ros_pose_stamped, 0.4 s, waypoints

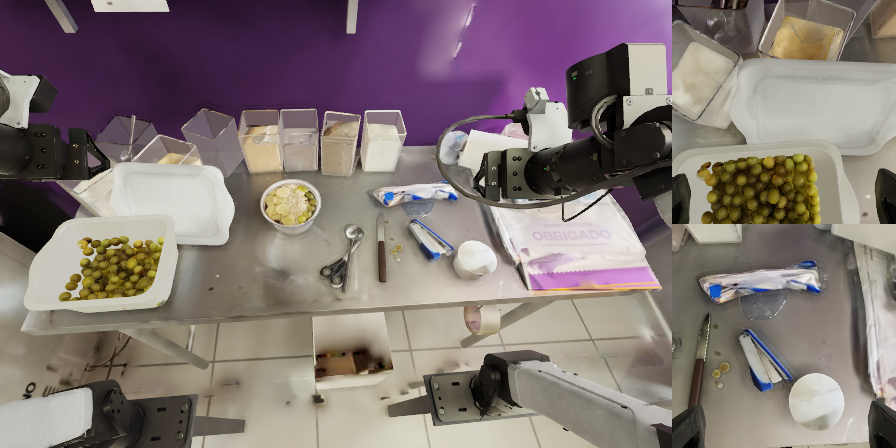R 272 -311 269, 56 -2 -83, -3 -100 0, 80. L 334 347 274, 58 -4 -82, -4 -100 2, 92. Camera -23 -9 623, 54 -8 -84, -8 -100 4
right_pose: {position: {x: 0.2723, y: -0.3110, z: 0.2688}, orientation: {x: 0.956, y: -0.013, z: 0.292, w: 0.006}}
right_gripper: {position: 0.0804}
left_pose: {position: {x: 0.3336, y: 0.3474, z: 0.2735}, orientation: {x: 0.953, y: -0.013, z: 0.302, w: 0.016}}
left_gripper: {position: 0.0921}

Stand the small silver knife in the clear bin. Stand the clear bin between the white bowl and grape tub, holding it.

right_pose: {position: {x: 0.2645, y: -0.2681, z: 0.2222}, orientation: {x: 0.939, y: -0.062, z: 0.339, w: 0.010}}
right_gripper: {position: 0.0712}
left_pose: {position: {x: 0.4109, y: 0.3265, z: 0.2590}, orientation: {x: 0.917, y: -0.060, z: 0.391, w: 0.056}}
left_gripper: {position: 0.0837}
